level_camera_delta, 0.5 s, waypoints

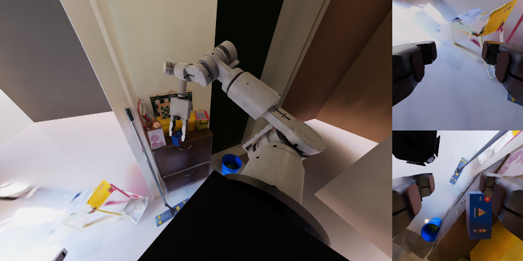R -146 521 651, -16 96 -25, -83 1 55, 101. L -791 902 60, -56 67 49, 64 -2 77, 102. Base. Head -50 36. Camera 670, -1 58 81, 100 1 0

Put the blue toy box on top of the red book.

R500500500500500500499 L500500500500500500500 B517481500
